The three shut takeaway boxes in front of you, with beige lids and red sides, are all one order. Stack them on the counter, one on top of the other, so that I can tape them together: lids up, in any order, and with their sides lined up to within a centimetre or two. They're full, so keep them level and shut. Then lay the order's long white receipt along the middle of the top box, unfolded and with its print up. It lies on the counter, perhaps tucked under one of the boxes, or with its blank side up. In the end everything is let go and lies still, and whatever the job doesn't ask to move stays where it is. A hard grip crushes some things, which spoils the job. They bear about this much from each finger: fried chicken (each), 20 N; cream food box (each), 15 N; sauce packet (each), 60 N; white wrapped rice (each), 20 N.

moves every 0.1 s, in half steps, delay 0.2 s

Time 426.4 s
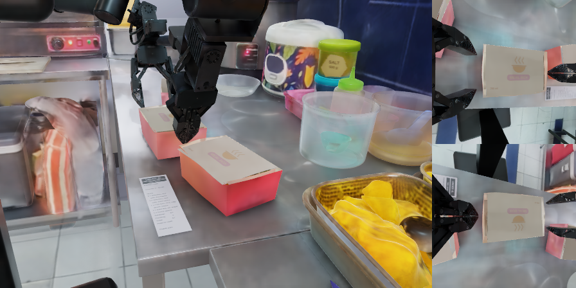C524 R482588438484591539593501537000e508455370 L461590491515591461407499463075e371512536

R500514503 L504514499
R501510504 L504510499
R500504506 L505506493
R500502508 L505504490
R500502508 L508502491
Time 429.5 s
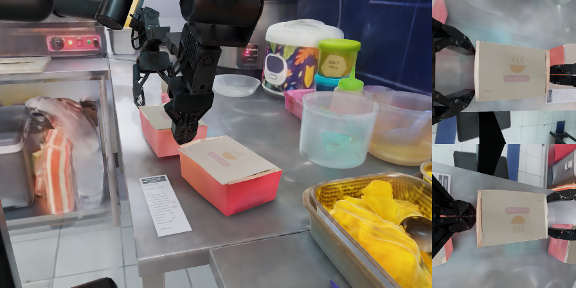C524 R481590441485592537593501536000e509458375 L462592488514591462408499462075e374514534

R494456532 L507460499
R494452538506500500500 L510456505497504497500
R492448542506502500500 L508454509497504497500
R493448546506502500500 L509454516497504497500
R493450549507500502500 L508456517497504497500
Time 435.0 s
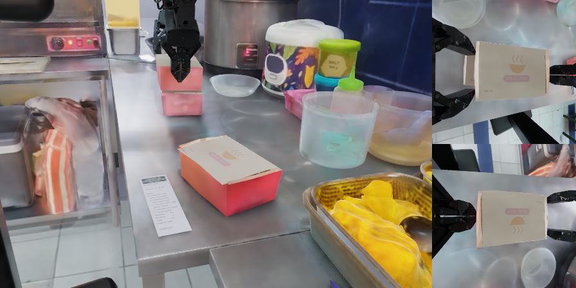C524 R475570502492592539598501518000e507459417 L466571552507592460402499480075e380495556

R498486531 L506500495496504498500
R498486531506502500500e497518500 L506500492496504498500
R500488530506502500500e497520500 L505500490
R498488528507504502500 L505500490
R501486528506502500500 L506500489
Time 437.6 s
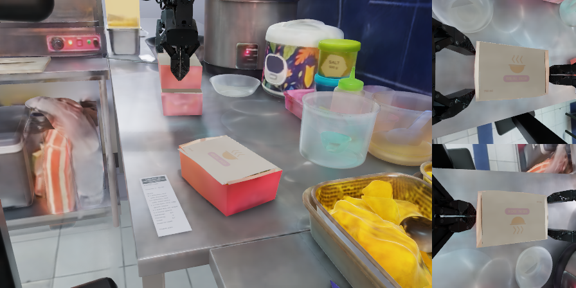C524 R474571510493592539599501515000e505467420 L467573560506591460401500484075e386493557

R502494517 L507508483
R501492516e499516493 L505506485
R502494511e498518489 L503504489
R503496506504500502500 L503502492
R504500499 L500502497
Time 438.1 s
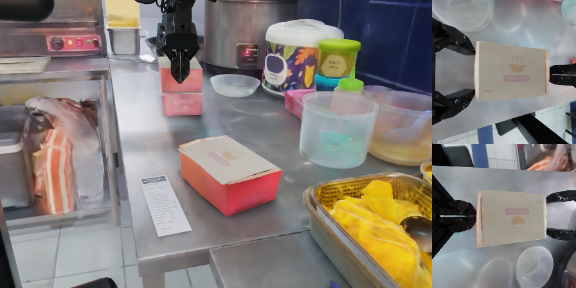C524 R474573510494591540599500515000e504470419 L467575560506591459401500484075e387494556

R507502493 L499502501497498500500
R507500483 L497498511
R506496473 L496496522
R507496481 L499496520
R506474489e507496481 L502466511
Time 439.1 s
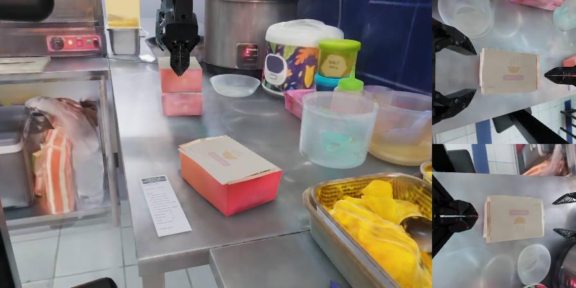C524 R475563505493591541599501515000e507467411 L466560564507590457401500484075e385488560

R508462500 L501450507
R508486503 L503482506
R503498500 L500500500
hold
hold
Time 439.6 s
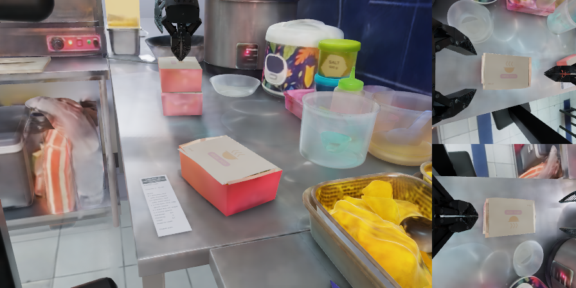C524 R476556504493591542599500515000e509463409 L466550566507590458401500484075e382483563

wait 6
R506502489500498500500 L502504487
R510504478500496500500 L506506476
R513506472 L503506470500498500500
R509504474500498500500 L502506472
R509504474501496501500 L502508472
R509504474 L504506472500498500500e493490504
R510506472 L504506472e491488505
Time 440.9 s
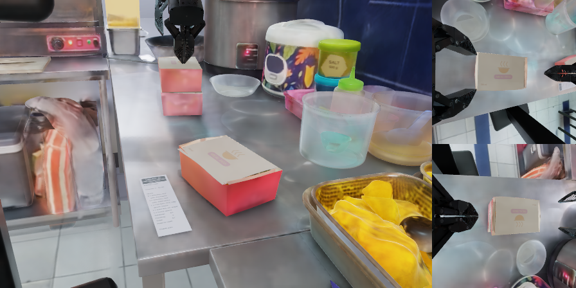C524 R478556499492590542598500517000e510462404 L467551559507590458402500483075e381483562

R507504481500498500500 L501502483500498500500
R507504481 L502502482
R510502478501498499500 L503506476
R510504472500496500500 L504506472500498500500
R509506474 L504506472
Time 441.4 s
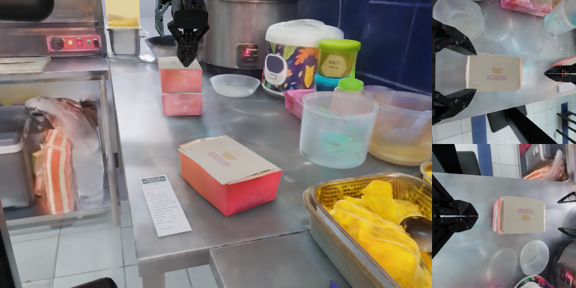C524 R481557492492590542598500519000e511461397 L469553553509590458402500480075e379482563

R510504475 L503506470500498500500
R509504474501498501500 L503508470
R510504472 L503508470499498499500
R508504479 L504506478
R505504482500498500500 L503504476
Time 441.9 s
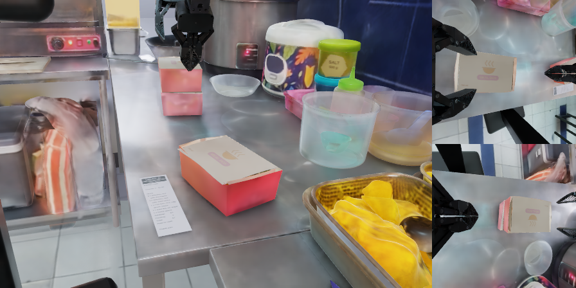C524 R483558486490590542598501522000e511461390 L470554546510590458402500478075e379483562

R508504479501496499500 L506504473500498500500
R510504472 L506508468
R510504472501498501500 L506508468499498499500
R509504474 L505506469
R510506472500498500500 L503506468500498500500
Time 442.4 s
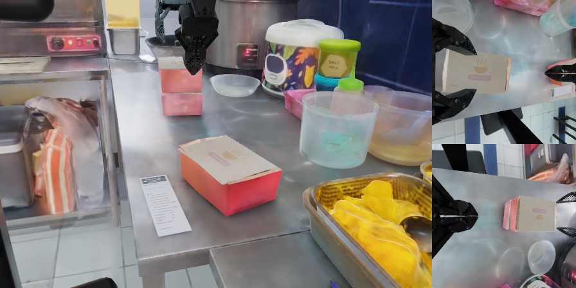C524 R485559480490590543597500524000e511460384 L471555540511590458403500476075e378484562

R509504474 L506506468500498500500
R507502481500498500500 L504506475
R507504481501496501500 L504506478499498499500
R507504478 L506506473
R510506472 L505506469499498501500
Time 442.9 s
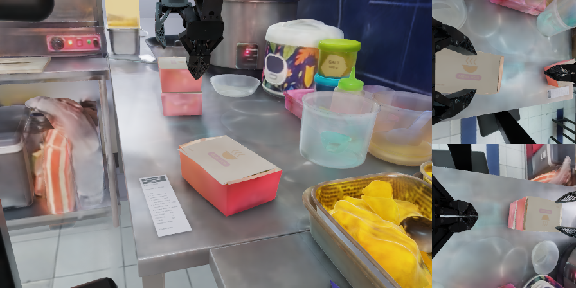C524 R488560474488589543596500526000e509459376 L472557533512590458404501474075e379487561

R509504474500498500500 L506506468
R509504474 L506506468499498499500
R509504474500498500500 L507504469
R509504474500496500500 L505506469499498499500
R507504481 L506504476
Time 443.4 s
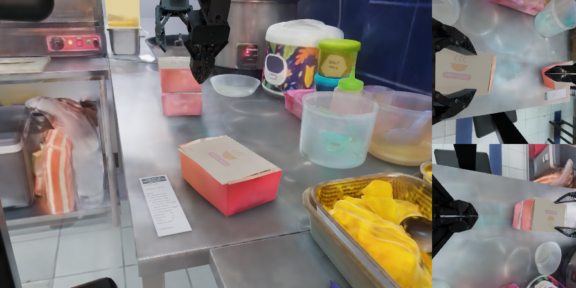C524 R490561467487589543596500528000e508458370 L473558526513589457404500472075e380489559

R507504481 L504504475
R508504476501498501500 L506506473500498500500
R510504472 L506506468
R510504472500498500500 L506504468499498499500
R509504474 L506504468
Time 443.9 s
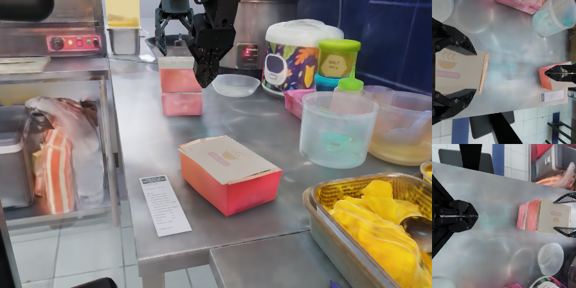C524 R493562461486589543595500530000e506457364 L474560520513589457405500470075e381492558

R509504474501496501500 L506506468499498499500
R509504474 L506506468
R508504479e495490488 L506504476500498500500
R510504481e495490488 L506504476
R511504477500498500500 L507504472499498499500
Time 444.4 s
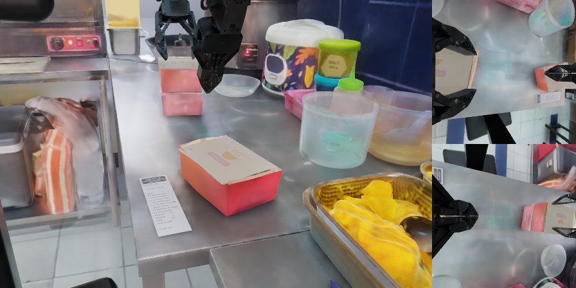C524 R494563456485589543595501532000e503456359 L475561513515589457405500468075e382494556

R513506472 L507504469
R513506472500498500500 L507504469499498499500
R513506472 L506504468
R511506474500498500500 L506504468500498500500
R510506472 L506506468
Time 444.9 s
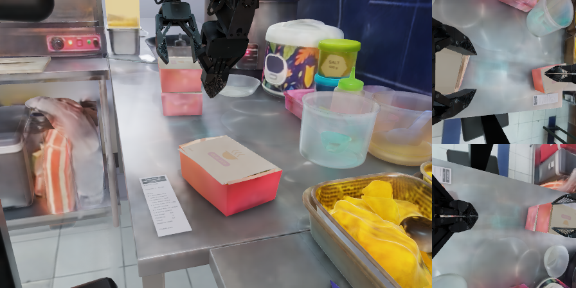C524 R497564449484589543594500534000e501455354 L476562506516589457406500466075e384498554

R508504479 L507502475499498499500
R510504478500498500500 L508502476
R511504477 L506504473
R513506472500498500500 L506504468499498499500
R511504474 L509504468
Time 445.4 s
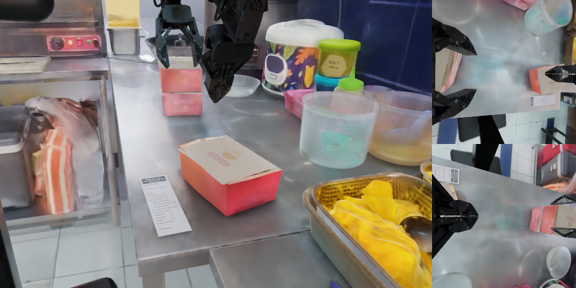C524 R499565443483589543593500536000e497455349 L477564500516589457407499464075e387501551

R513506472500498500500 L506504468499498499500
R512506471 L506504468
R512506471501498501500 L507504469499498499500
R508504479 L506504476
R510504478 L506502476499498499500
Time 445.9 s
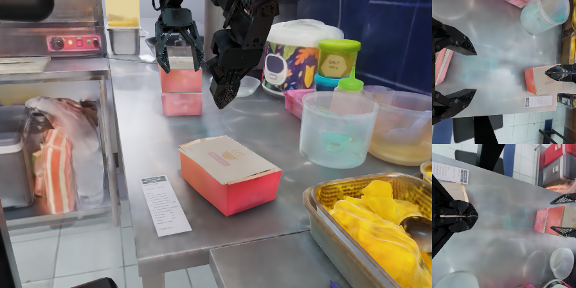C524 R501566437482588543592500538000e494455345 L479565493518588457408500462075e389504548

R508504476500498500500 L506504473
R513506472 L505504466500498500500
R513506472500498500500 L508504466
R512506471500496500500 L510502467499498499500
R512506471 L510504469
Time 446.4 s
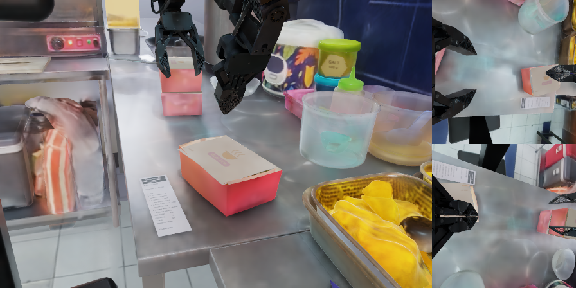C524 R504566432481588544592500540000e491455342 L479566487518588457408499460075e391507545

R512506471 L507504469499498499500
R508504479 L504504478
R508504479500498500500 L504504478499498499500
R510504475 L506506473
R513506470499498501500 L503506468500498500500
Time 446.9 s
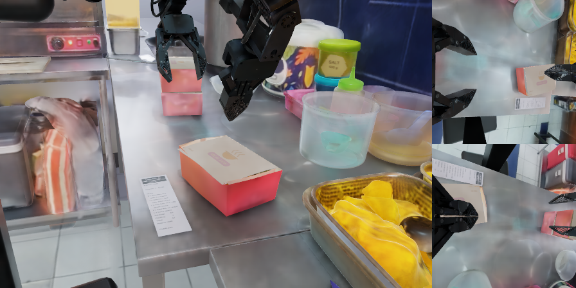C524 R506567426480588543591500542000e488455339 L481567480520588457409500458075e394510541

R512506471499496501500 L507506469500496500500
R513506472 L507504469
R512506471 L507504469
R510508469500498500500 L509506471499498499500
R507506478 L508504479
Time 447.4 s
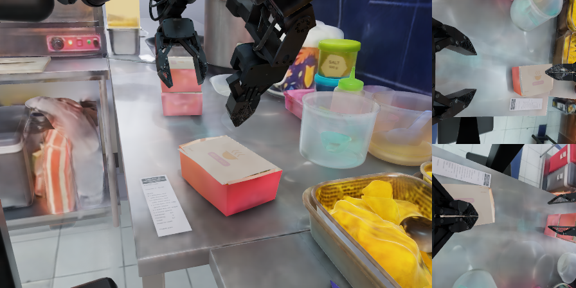C524 R509568419479588543590500544000e486455337 L482569472521588457410500456075e397513536

R506506476 L504504478500496500500
R506506473501498501500 L504506475
R509508468501496501500 L506506468
R509510468 L506506471499498499500
R509508468 L509506471e505514469
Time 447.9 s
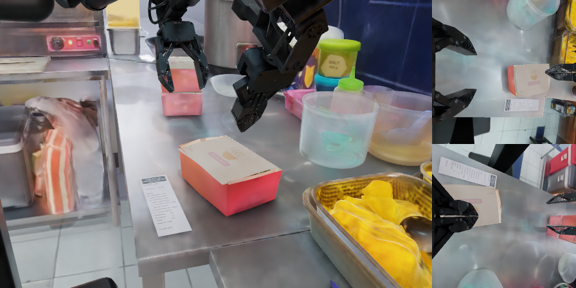C524 R511569414478587544589500546000e485456336 L483570467522588457411500454075e399515532

R507508469499498501500 L505506469500496500500
R507508469 L501508465
R506506476 L503504473
R506506476500498500500 L505506479499498501500
R507508472500496500500 L507506478
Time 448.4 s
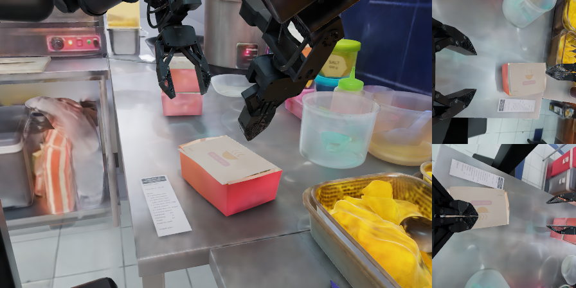C524 R514570407477587543588500547000e484456335 L484571460523587457412500452075e401518525

R509510468 L506506471499496499500
R507508469499496501500 L506506468
R506508471 L503508468
R509508471 L506506471500498500500
R506508471499498501500 L506506473
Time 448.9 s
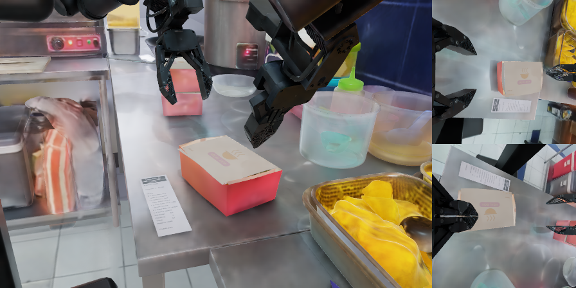C524 R517571400476587543587500550000e484457335 L486573453524587457413500451075e403520520

R506506476 L503504476500498500500
R505506479499498501500 L503504479e497508473
R504506480 L505504479499498499500e497508473
R504506480500496500500 L500506476
R502506482 L502504482499498501500
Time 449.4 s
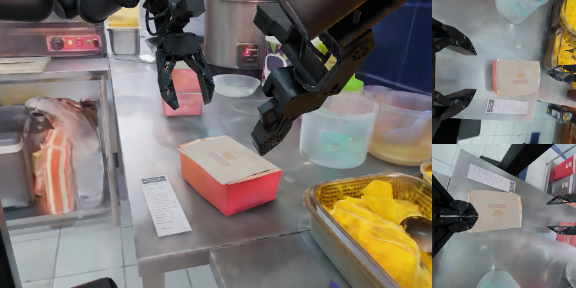C524 R519572395475587543586500551000e485457335 L487574448526587458414501449075e405521515

R502506482 L504504483
R501506483 L505504485
R501506486 L502504487500498500500
R499504487 L502502487
R501504489500498503500 L501502489
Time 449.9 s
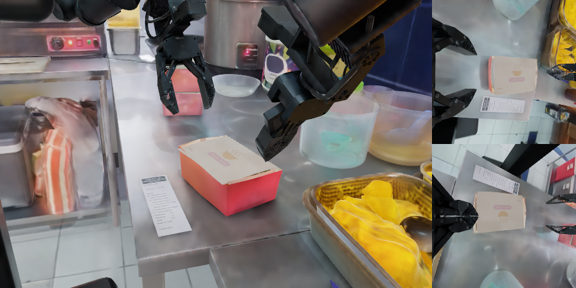C524 R520572392475587543586499552000e485457336 L487574444526587457415500448075e405522511

R501504489 L503502492
R501506489 L503504492
R498504489 L503504492500498500500
R499504490 L503502492
R499504490500498500500 L503502492
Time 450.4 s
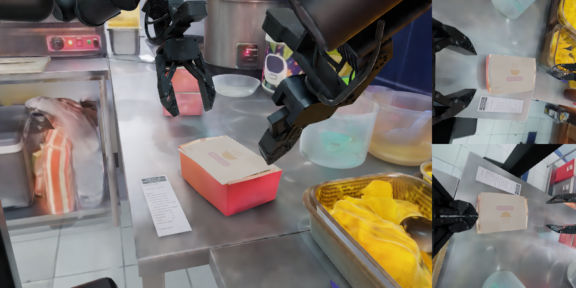C524 R521573389474586543585500552000e486458337 L488575441526587457415500447075e406522509

R499504490 L503502492
R499504490 L500502492501498499500
R499504490 L500504492
R500504492 L501502489
R502504490499498501500 L503502492
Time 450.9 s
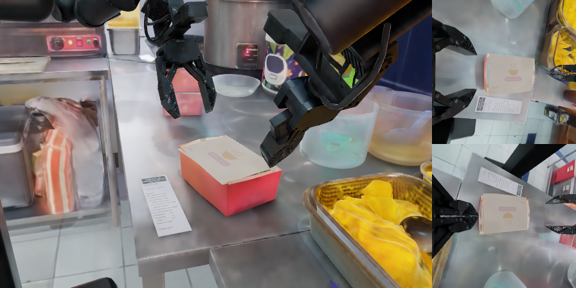C524 R521573387474586543585499553000e487458337 L488575439527587458415500447075e406523507

R499504493 L503502495
R497504497
R496502498
hold
hold
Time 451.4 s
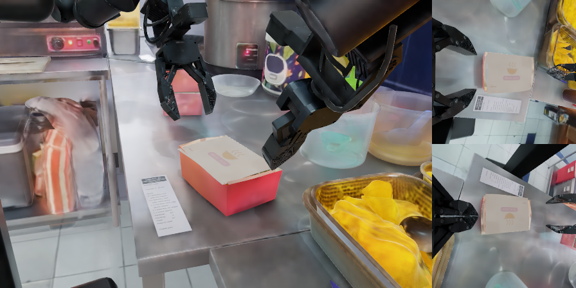C524 R522573386473587542585500553000e488459338 L488576438527587458416500446075e406523505

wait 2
R496512498 L500512497
R494524500 L502522493
R494530500 L500528492
R494530500 L500528492
R494530500 L500530492
R494528500 L500526492
R494526500 L500524494
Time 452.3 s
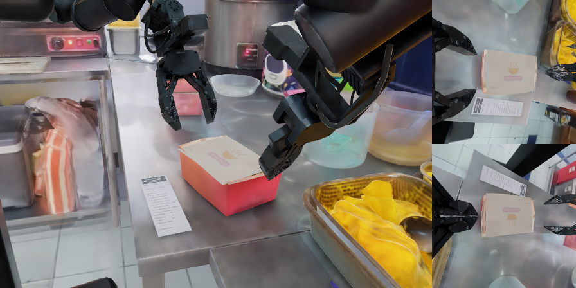C524 R521579387473586542584500554000e490461341 L489581436527587459415501447075e405523503

R496526501 L502524496
R496526501 L502524496
R496524501 L500522494
R496522501 L502520496e507498510
R499518501 L500518497e509496513
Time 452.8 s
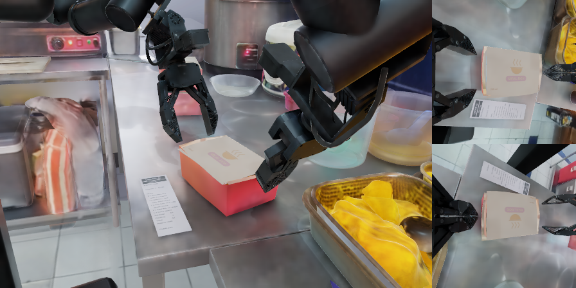C524 R520585387473586542584500554000e493465345 L490588435527587459415501447075e404524501

R499516501 L504514504
R499514501 L503514503
R500514503 L501514501
R498508507 L502510496
R497504508 L503504492
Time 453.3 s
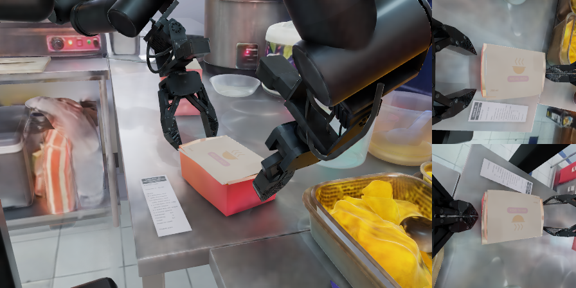C524 R519590387473587542584501554000e494468347 L490592434527587459416501446075e405523502

R495502510 L505502490e514496506
R500502508 L506502492e516494509
R500500508 L510500499
R500500508 L506502500
R498500510 L503500495
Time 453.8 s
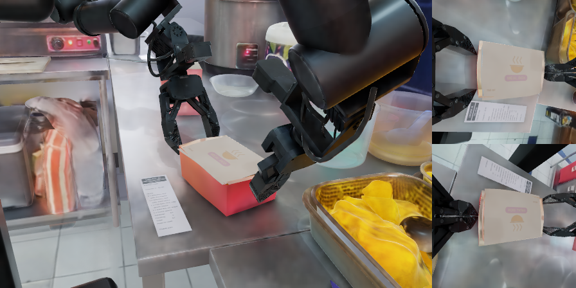C524 R518591389473587542584501554000e494468348 L491593432527587458416500446075e407523502

R497498508 L505500493
R495498510 L506500492
R497498511 L506498492e514494509
R495496512 L506494489e515494511
R492496515 L509490492
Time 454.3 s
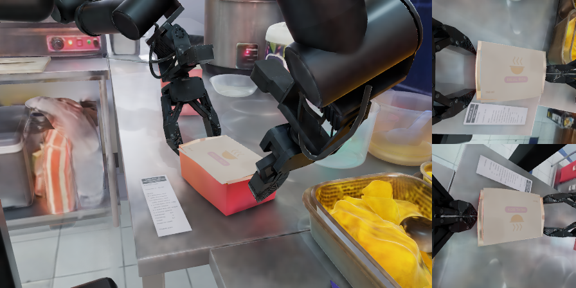C524 R518592389473587541585501553000e494467348 L491594432526587459416500446075e408523501

R492492515 L509488492
R492490515 L508486491
R492492515 L509486489
R492494515 L509486489
R492494515 L509486489
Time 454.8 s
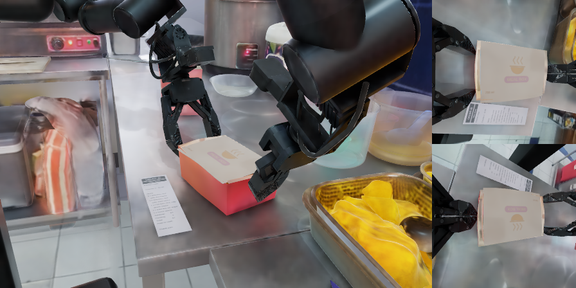C524 R518591390474587541585501553000e494467347 L491594432526588460416500446075e410522502

R492494515 L509486489
R492496515 L509486489
R492496515 L509488489
R494494514 L509488489
R494494514 L508486488
R491494516 L509486489
R489492521 L511484488
R489488523 L509480492
